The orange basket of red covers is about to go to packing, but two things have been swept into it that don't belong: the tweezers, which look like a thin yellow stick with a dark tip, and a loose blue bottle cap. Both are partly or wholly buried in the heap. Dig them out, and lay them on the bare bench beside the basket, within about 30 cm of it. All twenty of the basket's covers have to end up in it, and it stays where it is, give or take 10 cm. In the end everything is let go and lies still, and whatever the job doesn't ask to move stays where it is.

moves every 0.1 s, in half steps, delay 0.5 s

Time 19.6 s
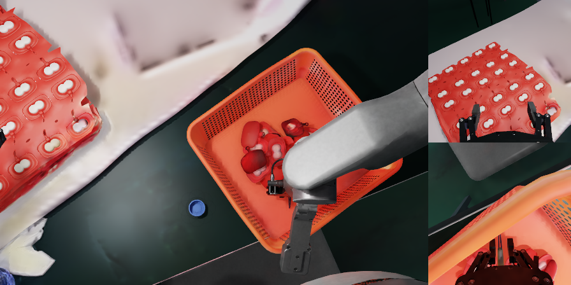C578 R537747279500600500400500504018e598637309 L414683295487557581599504513071e426674169

hold
hold
hold
R501502503502498501493
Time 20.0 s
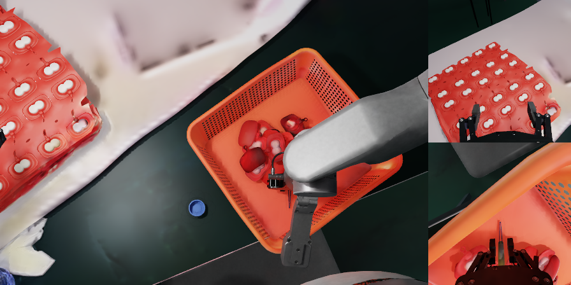C578 R538747282500600500400500504018e600637309 L414683295487557581599504513071e426674169

R501504503502498501493
R503506499500500500484
R501506498500500500488
R501506498500500500493
R500504500500500500493
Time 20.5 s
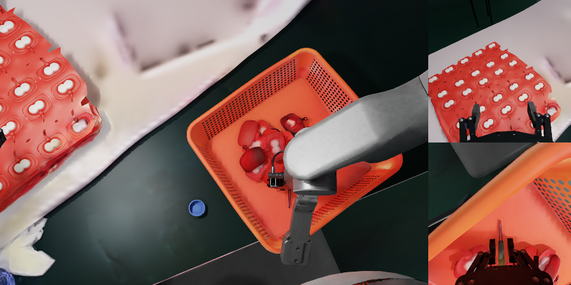C578 R537747283500600500400500504017e600638309 L414683295487557581599504513071e426674169

R500492489500500500493
R500480480
R499470473
R496466479
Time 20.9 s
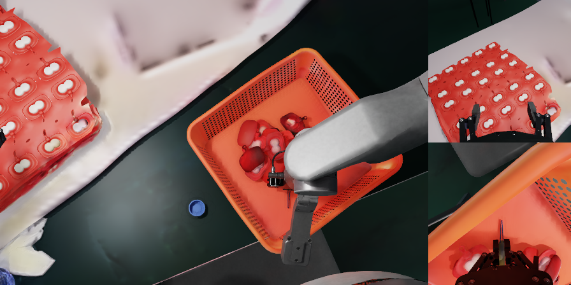C578 R538747283500600501400500504008e600638309 L414683295487557581599504513071e426674169

R495454491
R497442503
R494426515
R496414520
R494408524
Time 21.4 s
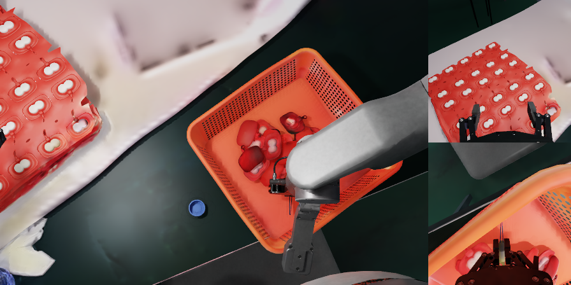C578 R538744279500600500400500505008e601636309 L414683295487557581599504513071e426674169

R494408524
R495446517
R496482509e501476494
Re495484498
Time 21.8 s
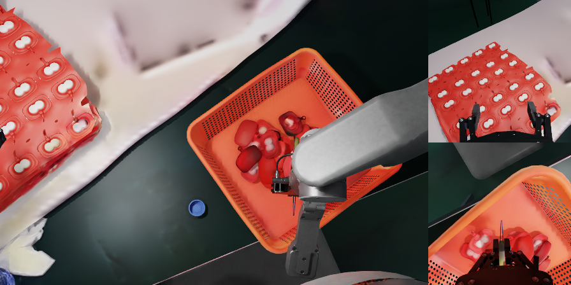C578 R538731279501600499400501504008e604630307 L414683295487557581599504513071e426674169

hold
hold
hold
hold
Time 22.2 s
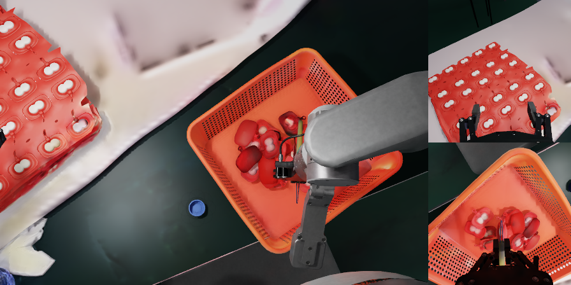C578 R537718282500600500400500505008e609623305 L414683295487557581599504513071e426674169

hold
hold
R476494494
R454488486
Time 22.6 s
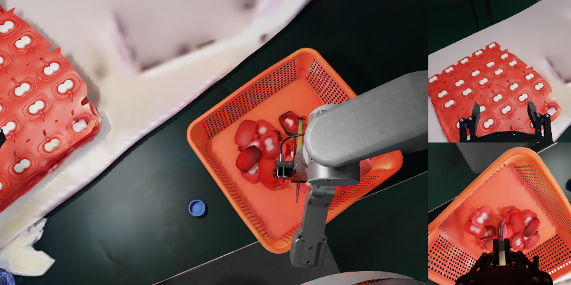C578 R537717282500600500400500505008e608622305 L414683295487557581599504513071e426674169

R437492483
R432500481e411478509
R429502477e406478504
R457498494
R455498489
R440500482
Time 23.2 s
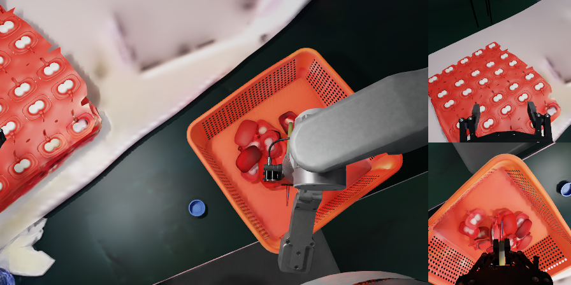C578 R531716281500600501400500505008e602621306 L414683295487557581599504513071e426674169

R429502477e418492492
R456502485e446484489
R456500491
R440500487
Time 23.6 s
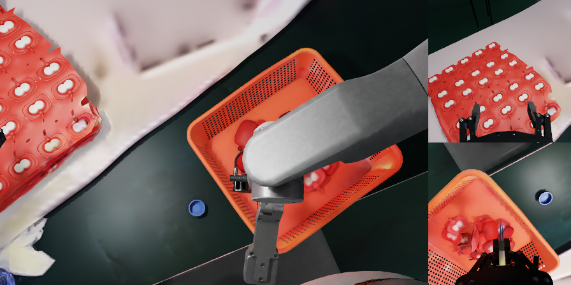C578 R520716277500600501400500504008e587618307 L414683295487557581599504513071e426674169

R429500477
R457502483
R457502483
R440500482e444502479
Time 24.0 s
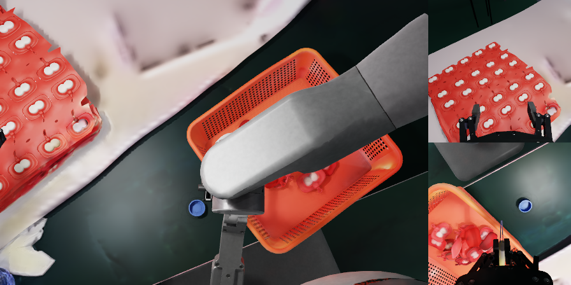C578 R509716274500600500400500504008e575617306 L414683295487557581599504513071e426674169

R428500475e433506473
R454500486
R461518485
R453536483
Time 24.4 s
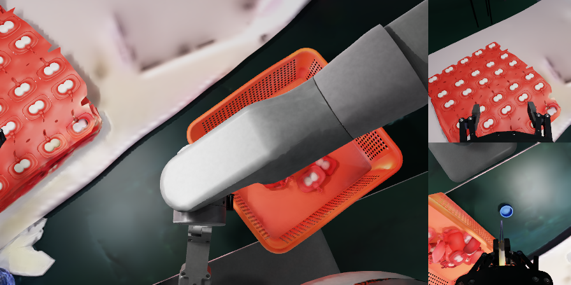C578 R498716271500600501400500504008e564618303 L414683295487557581599504513071e426674169

R453538482
R474552489
R493568497
R503574497
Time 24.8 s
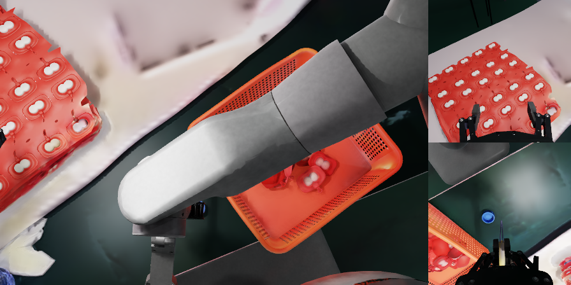C578 R487716268500600501400500504008e554619299 L414683295487557581599504513071e426674169

R502546496e498550505
R502540496e501552507
R500544496
R503546499
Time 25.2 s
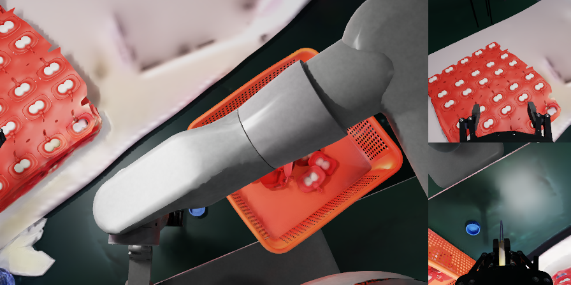C578 R480725265499600501400499504008e546626297 L414683295487557581599504513071e426674169

R500536500
R501530498e504538502
R501524498e505536502
R502520496
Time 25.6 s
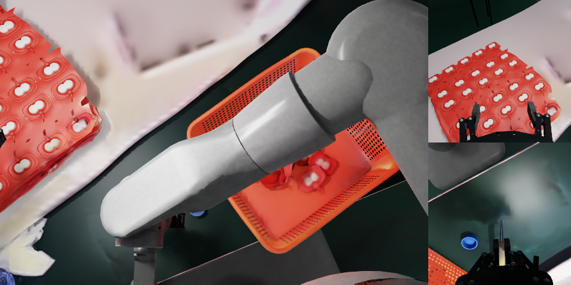C578 R480736265500600501400500504008e545634297 L414683295487557581599504513071e426674169

R500516500
R499514502
R499514502
R500514500e506526501
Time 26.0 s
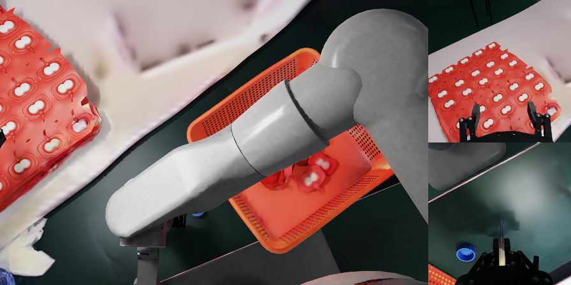C578 R480742265500600501400500503008e545640297 L414683295487557581599504513071e426674169

R500514500e506528501
R502508496
hold
hold
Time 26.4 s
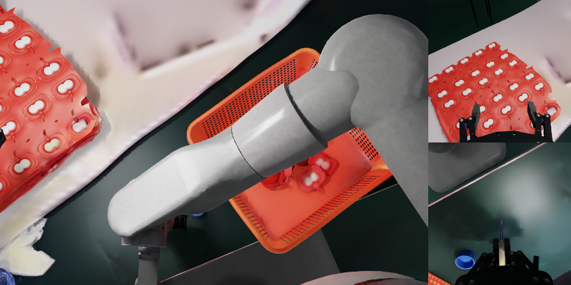C578 R480745265500600501400500504008e545644297 L414683295487557581599504513071e426674169

hold
hold
hold
R499500502500500500514
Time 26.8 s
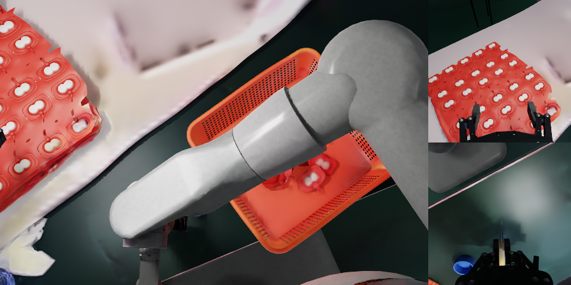C578 R480747265500600501400500503008e545647297 L414683295487557581599504513071e426674169

R499498502500500500514
R500452500500500500517
R500408500500500500508
R494386504501500503516
R497386507502500501513
R498386505502498501520
R496388505501498503513
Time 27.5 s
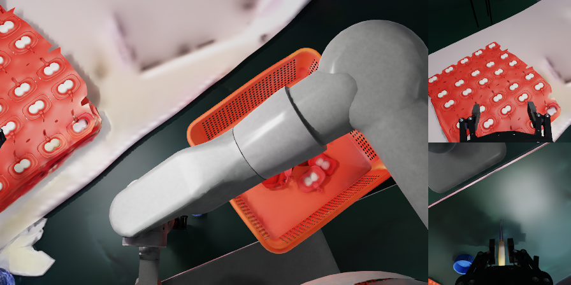C578 R481746265500600500400500504020e546646298 L414683295487557581599504513071e426674169

R496432505501500503508
R498478504e500472496
Re498484495
hold
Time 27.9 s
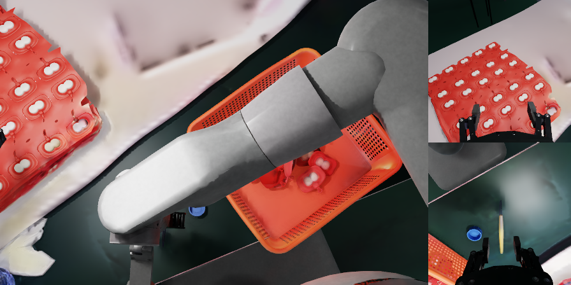C578 R481724265501600500400501505039e548635299 L414683295487557581599504513071e426674169

hold
hold
hold
hold
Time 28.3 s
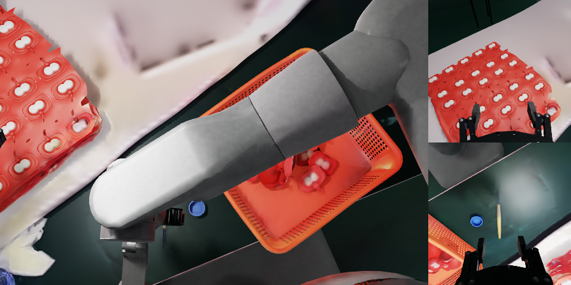C578 R480713265500600500400500505050e550627299 L414683295487557581599504513071e426674169

hold
hold
hold
hold
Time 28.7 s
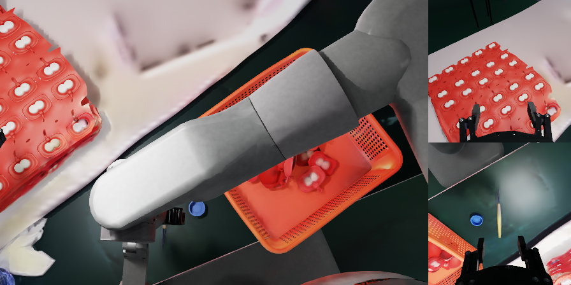C578 R480713265500600500400500505050e550626299 L414683295487557581599504513071e426674169

hold
hold
hold
hold
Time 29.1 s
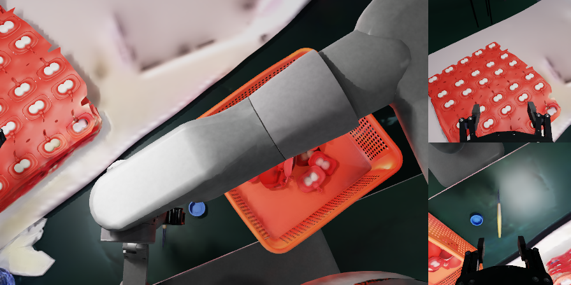C578 R480713265500600500400500504050e550626299 L414683295487557581599504513071e426674169

hold
hold
hold
hold
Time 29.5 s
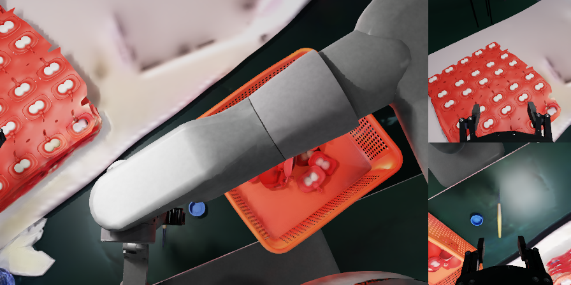C578 R480713265500600500400500504050e550626299 L414683295487557581599504513071e426674169

done
